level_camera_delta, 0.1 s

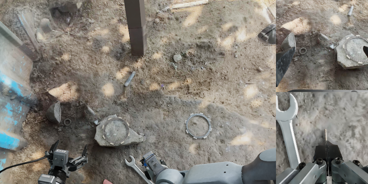R 51 1210 49, -18 95 25, 82 0 58, 2. L -237 992 117, 12 60 79, 99 0 -15, 101. Camera 1222, 0 96 30, 100 0 0

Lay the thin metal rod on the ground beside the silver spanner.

R498500502500500500498
